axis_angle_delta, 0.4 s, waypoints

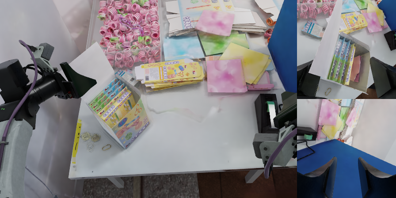R 281 -212 375, 70 47 -54, 45 29 84, 40. L 407 312 300, 80 -51 -32, -36 -83 42, 86. Camera -2 1 855, 52 16 -84, 9 -99 -13

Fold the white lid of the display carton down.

right position: 0.1 0.0 0.1; rotation: -0.57 0.10 -0.81 0.4; gripper: 4.0
left position: -3.2 -4.7 0.8; rotation: 0.95 -0.31 -0.07 22.6; gripper: 8.7
